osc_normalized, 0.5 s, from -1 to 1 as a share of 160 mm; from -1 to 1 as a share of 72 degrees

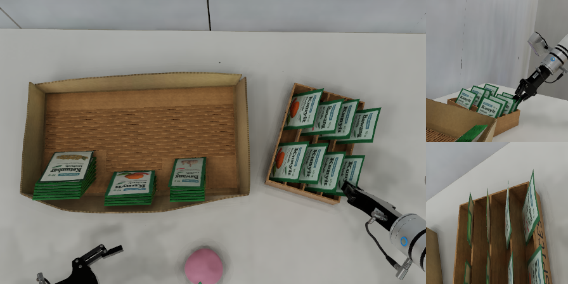R 394 -218 74, 51 33 -79, -24 -83 -50, 15. L 257 162 141, 41 -89 -17, -89 -43 12, 59. Camera 306 -3 863, 21 3 -98, 2 -100 -3

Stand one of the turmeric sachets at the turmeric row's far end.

[0.001, 0.004, 0.003, -0.002, -0.003, -0.002, 1.00, 0.000, 0.000, 0.000, 0.000, 0.000, 0.000, -1.00]
